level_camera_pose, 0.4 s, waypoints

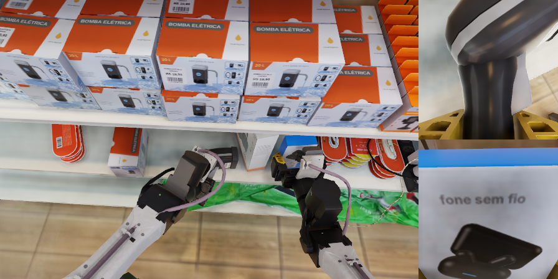R 231 665 308, -6 22 97, 100 1 6, 75. L -25 711 258, 26 81 53, 88 2 -48, 34. Camera 756, 0 88 47, 100 0 0
R558666327494522597600501506075 L494678315526581553588502452034

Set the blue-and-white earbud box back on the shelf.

R541658308449509585586499552034 L479669311551571548555516418000
